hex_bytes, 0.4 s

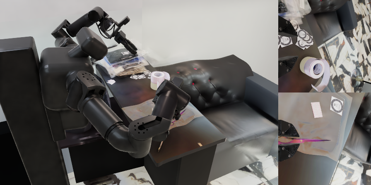R 190 775 964, 35 84 42, 78 0 -63, 15. L -24 633 1479, 71 71 -3, -4 0 -100, 45. Camera 844, 0 54 84, 100 0 0

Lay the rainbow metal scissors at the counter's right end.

6BDC9C7A569680EA45FFF8008008008008008008FA
